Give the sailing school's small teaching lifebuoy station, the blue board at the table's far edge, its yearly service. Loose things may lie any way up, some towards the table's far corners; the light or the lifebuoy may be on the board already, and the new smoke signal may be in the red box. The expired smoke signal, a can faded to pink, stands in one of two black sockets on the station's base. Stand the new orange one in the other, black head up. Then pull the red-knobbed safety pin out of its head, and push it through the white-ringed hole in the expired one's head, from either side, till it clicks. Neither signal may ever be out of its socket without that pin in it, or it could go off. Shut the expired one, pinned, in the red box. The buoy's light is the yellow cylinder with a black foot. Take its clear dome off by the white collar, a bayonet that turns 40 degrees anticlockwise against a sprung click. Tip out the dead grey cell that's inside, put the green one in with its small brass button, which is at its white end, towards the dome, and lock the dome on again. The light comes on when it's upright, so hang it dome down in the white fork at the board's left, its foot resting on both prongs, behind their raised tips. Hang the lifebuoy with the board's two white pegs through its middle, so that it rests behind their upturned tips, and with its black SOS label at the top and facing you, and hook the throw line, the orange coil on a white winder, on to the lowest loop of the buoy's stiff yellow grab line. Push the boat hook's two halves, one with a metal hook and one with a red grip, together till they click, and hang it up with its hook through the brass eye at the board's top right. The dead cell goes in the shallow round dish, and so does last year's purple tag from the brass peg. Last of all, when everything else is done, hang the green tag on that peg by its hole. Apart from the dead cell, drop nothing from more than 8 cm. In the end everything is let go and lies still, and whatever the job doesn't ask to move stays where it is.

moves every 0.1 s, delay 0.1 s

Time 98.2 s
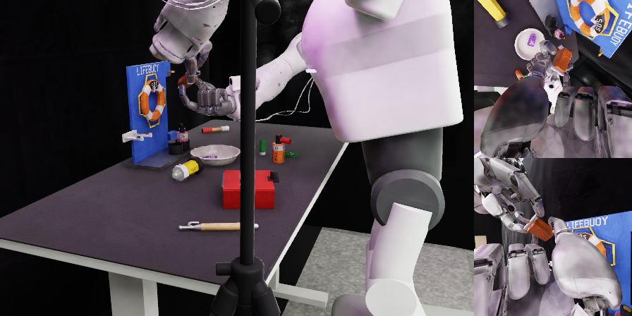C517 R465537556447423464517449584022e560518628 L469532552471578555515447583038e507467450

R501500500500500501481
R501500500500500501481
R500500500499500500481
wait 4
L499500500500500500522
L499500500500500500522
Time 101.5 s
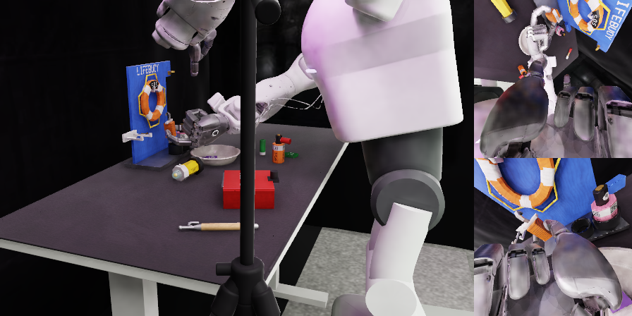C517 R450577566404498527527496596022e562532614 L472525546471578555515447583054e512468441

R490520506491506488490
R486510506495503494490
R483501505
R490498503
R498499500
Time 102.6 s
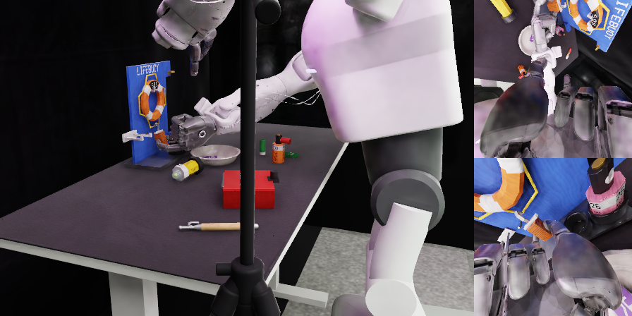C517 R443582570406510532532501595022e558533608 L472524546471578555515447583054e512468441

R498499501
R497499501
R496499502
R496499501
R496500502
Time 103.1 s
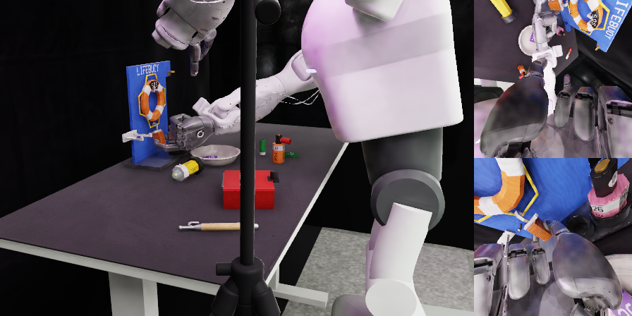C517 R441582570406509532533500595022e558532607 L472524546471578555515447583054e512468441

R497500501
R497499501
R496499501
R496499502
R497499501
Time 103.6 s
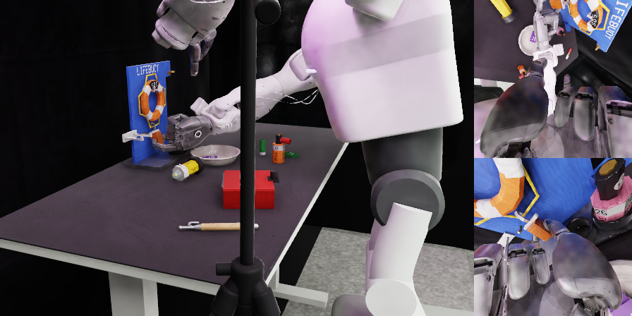C517 R439582571406509532533500595022e556532606 L472524546471578555515447583054e512468441

R497500501
hold
hold
hold
hold
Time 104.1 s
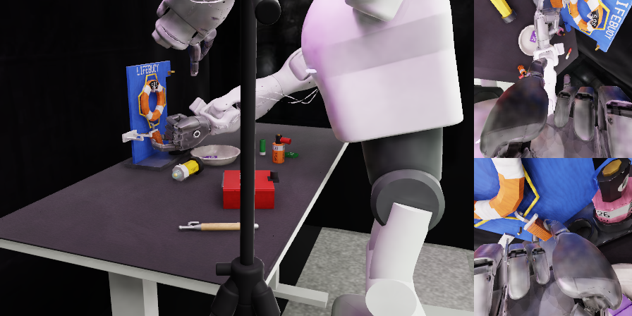C517 R439582571406509532533500595022e556532605 L472524546471578555515447583054e512468441

R500501501
R501503501
R502503503
R502503505
R502503506
R502502506
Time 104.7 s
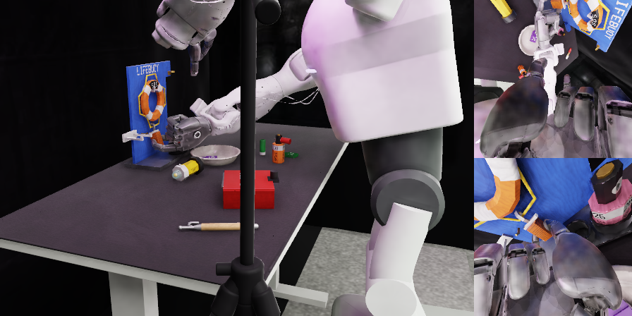C517 R439583573406508533533500595022e556532606 L472524546471578555515447583054e512468441

R503502507
R503502506
R501502504
hold
hold
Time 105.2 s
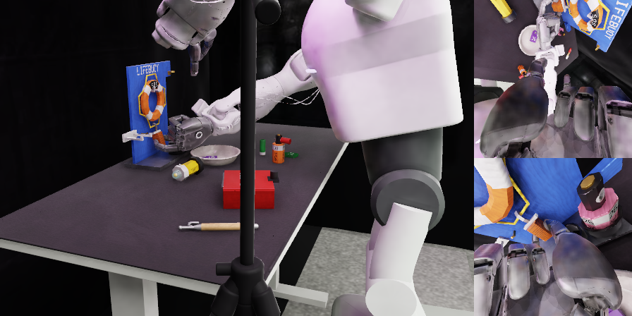C517 R440584575406509533533500594022e557532607 L472524546471578555515447583054e512468441

hold
hold
R500500500500500500523 L502503501501497494480
R500500500500500500523 L505507503503494487480
R501500500500500500516 L508511505504490481494
L509513506505488476500
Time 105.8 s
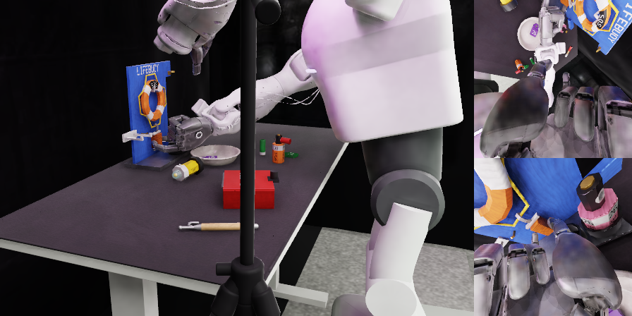C517 R440584575406508532533500595039e558532608 L474527548481580556497442582036e512470441

R511500497 L510514506505487473500
R521498493 L511515506504487472500
R523499494 L511515506504487472500
R522500494 L511514507504486472500
R512501497 L511514506503487472500
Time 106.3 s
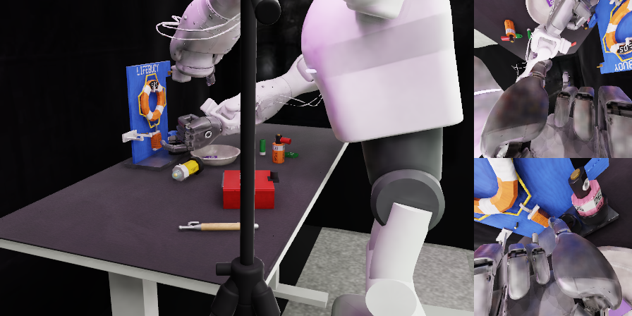C517 R449583572406508532533501595039e563534612 L479535551509578562448451569036e511475441

R503501500 L511514506503487471500
L511513506503487471500
L511514505502487471500
L510514504501487471500
L511514504501488472500
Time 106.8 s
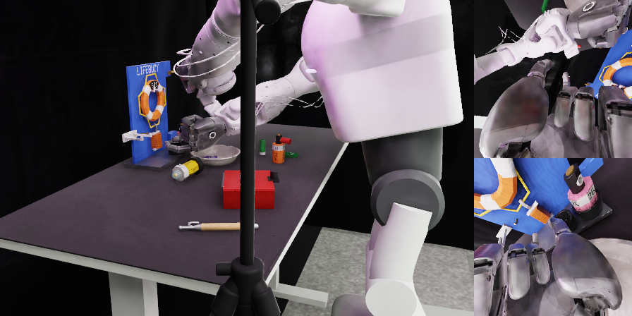C517 R450583572406508532533501595039e564535613 L485542554533563571414488550036e510482442

L511513504501488472500
L511513503501488471500
L512514503501488471500
L512514503500488471500
L513514502500488471500
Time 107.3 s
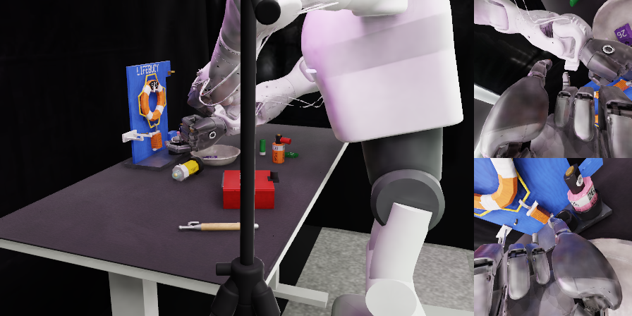C517 R450583572406508532533500595039e565535614 L491550556544539581412537529036e510488442

L513513501500488471500
L514513501500488470500
L514513501500488470500
L515514500499488471500
L515513499499488471500
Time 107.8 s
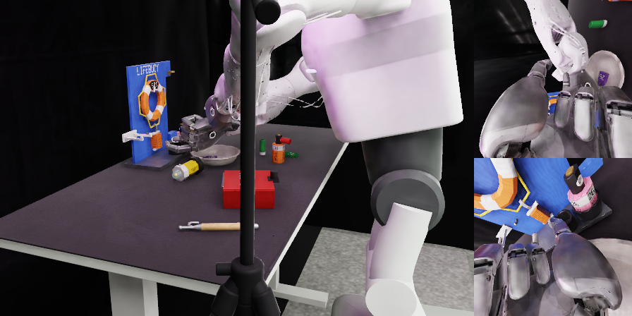C517 R450583572406508533533500595039e565535614 L499557556539515591442580512036e512494441

L515512499499488471500
L516512499499489471500
L517513499499489471500
L518512498499488471500
L518511498498488471500
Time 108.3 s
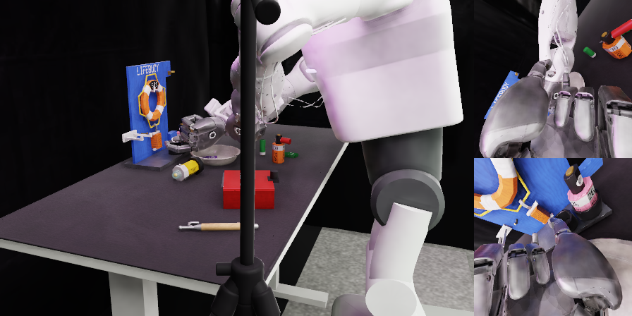C517 R450583572406508533533500595039e565535614 L508564555521499598493600503036e514500440

L518512498498488471500
L518511498498488471500
L519510498498488471500
L520510498498488471500
L520510498498488471500
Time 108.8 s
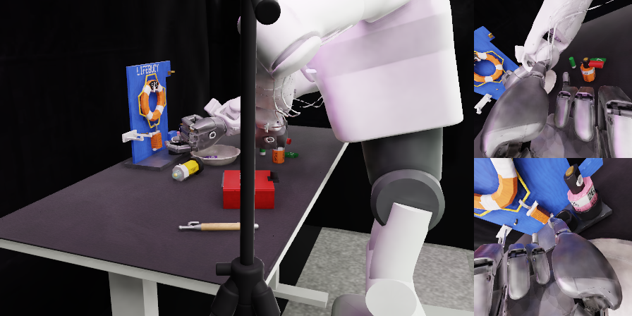C517 R450583572406508533533500595039e565535614 L518570554496497600547588504036e517506438

L519509498498488471500
L519508499498488471500
L518507499498487471500
L518506500498487471500
L517506501498487472500
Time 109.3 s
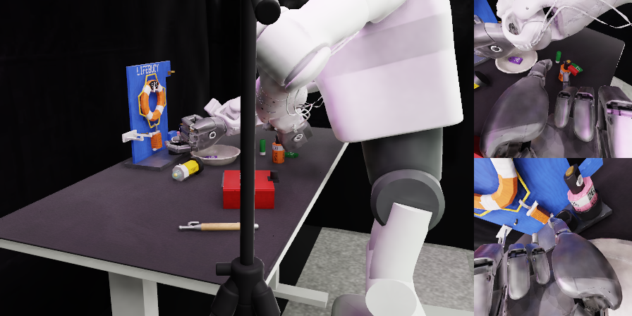C517 R450583572406508533533500595039e565535614 L529574554473510596584550519036e521511438

L516506501498487472500
L515505502498487473500
L513504503498487475500
L509503503499488478500
L506503503499489482500e508510500
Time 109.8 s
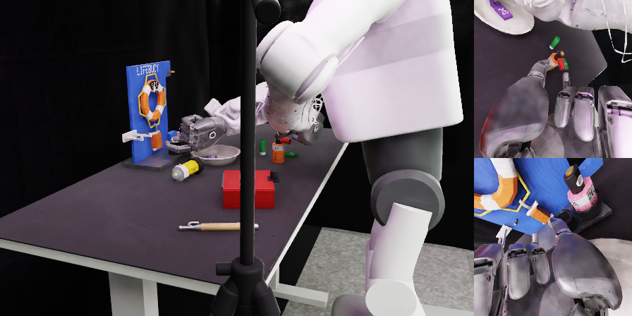C517 R450583572406508533533500595039e565535614 L536576555460530586591507540036e524516438

L501504508499494490500
L496506513500498496500
L497503508
L500500502
hold
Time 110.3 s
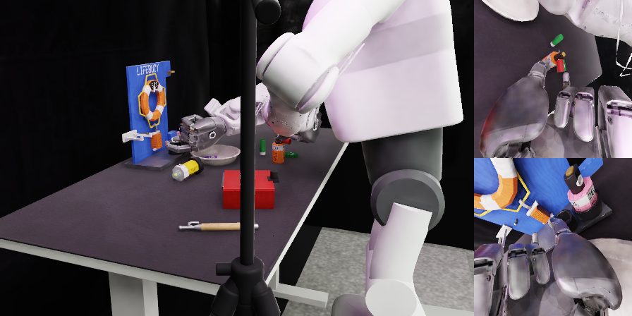C517 R450583572406508533533500595039e565535614 L536578559458535584589498546036e524521441

hold
L497503509500499500500
L494506518500499501500
L493506521
L492506519500499501500
L494505514
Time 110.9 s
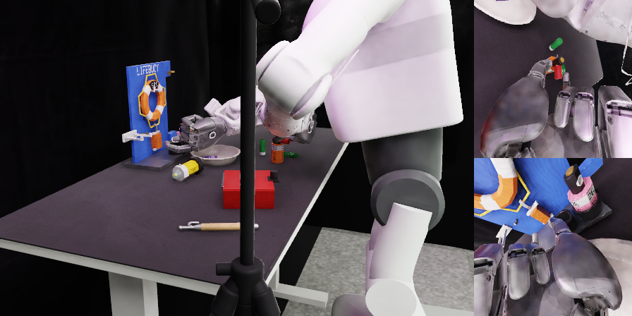C517 R450583572406508533533500595039e565535614 L533581567456534583588499547036e523524446

L495504510
L497502505
hold
hold
hold
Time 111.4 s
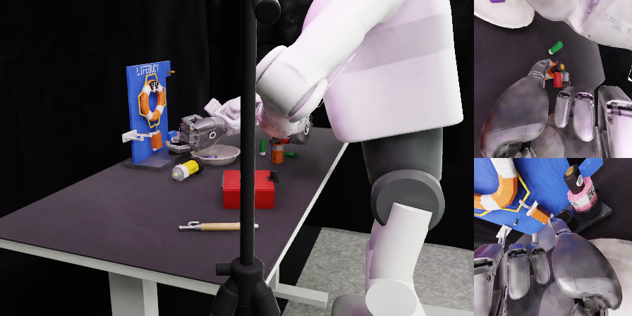C517 R450583572406508533533500595039e565535614 L531582569456534583588500547036e522526450

L500500500500500500464
L500500500500500500464
L500500500500500500486
L500500500500500500486
L500500500500500500486
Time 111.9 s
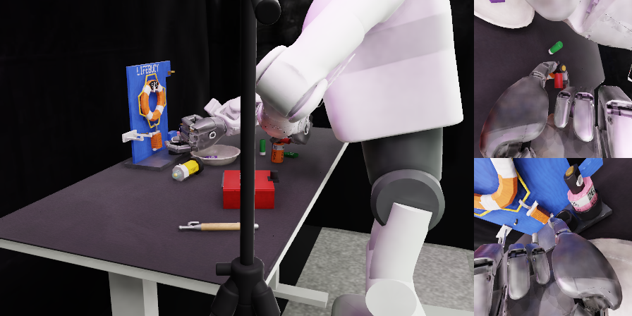C517 R450583572406508533533500595039e565533615 L531582569456534583588500547016e522526450

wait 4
R502497501502495499500
R505495502503489498500
R509493505505483496500
R513492505506478495500
R518494510507477494500 L499488500501500499490
R523496511508476492500 L499476500
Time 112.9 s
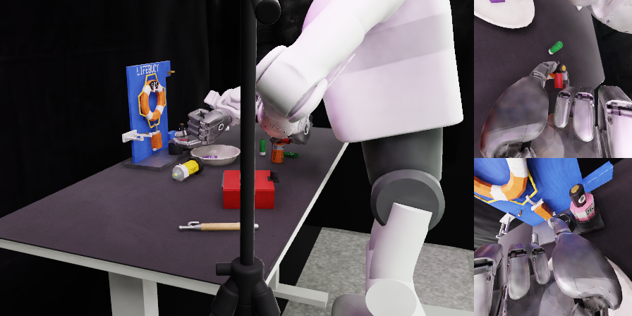C517 R457580574401515500498490599039e566526625 L531580569456534583588498547016e522525449

R524499517508478490500 L477477499505499495490
R525500521509481488500 L457481498510498490490
R524501521509485489500 L447483498506497493490
R521501522508488491500 L444484500501496497490
R517500519505492494500 L443485502499496500490
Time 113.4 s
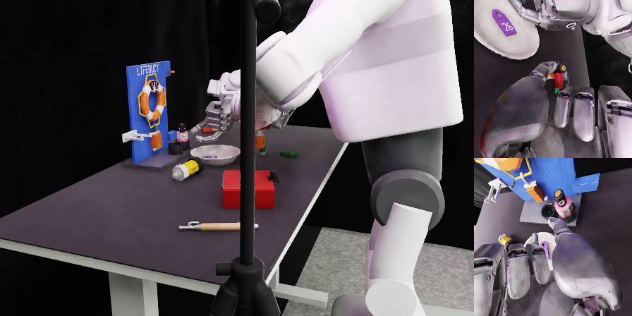C517 R470580584412537471462478590039e567515636 L509569569456531584585485551016e518519448

R513500514503496496500 L443487502497496502490
R507500507502498498500e496484506 L442490504495495503490
R501500502e492484503 L442494506494494503490
R498498501 L443496512496492502490
L443498516498490501490
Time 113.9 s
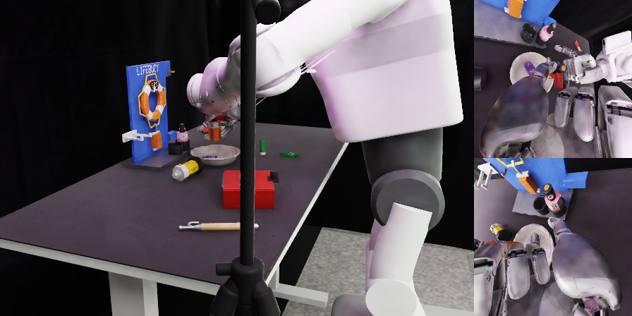C517 R474581588414541469458477588039e567509639 L477565572445536575579493561016e511515457

L448498520501489500490
L452496522503488499490
Re494490500 L463500520505491499490
Re493488500 L473504516506493500490
L488512509503497500490
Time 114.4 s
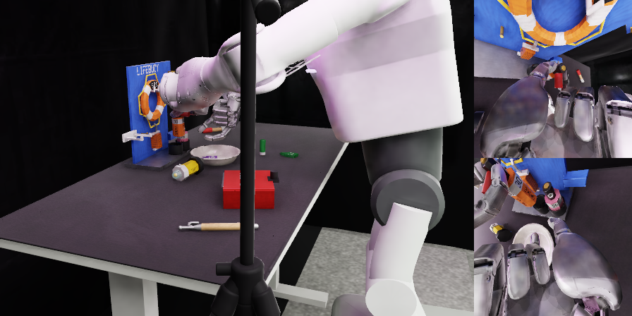C517 R473580588414541469458477588039e566507639 L453565581432532565566488574016e508517472

L498518503
L501512500e505508504
L501502500e503506500
hold
hold
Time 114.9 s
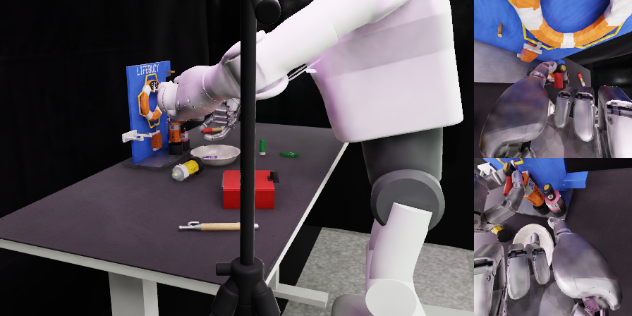C517 R473580588414541469458477588039e566506639 L452569582431532566566488575016e509520476

hold
hold
hold
L501503500496502501490
L501506500493504501490
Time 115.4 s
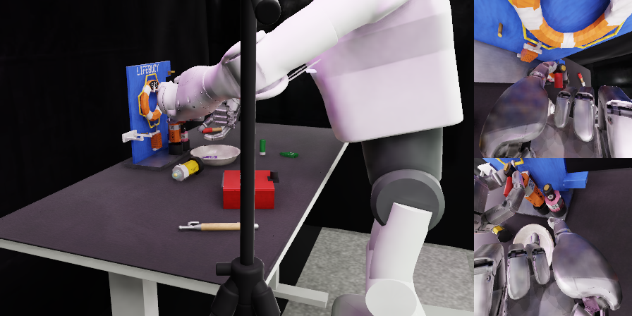C517 R473580588414541469458477588039e565506639 L453570582432533566567490574016e509520476

L500502500496502500490
hold
hold
hold
L499502500
L499503500
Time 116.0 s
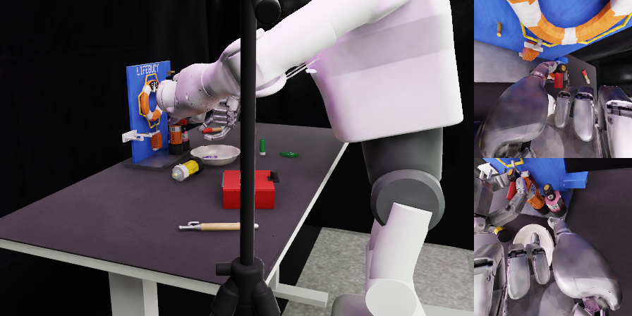C517 R473580588414541469458477588039e565506639 L453571582433536566568493573016e508519477

L500503501
L500504501
L500504500501500501490
L500504500
L500504500
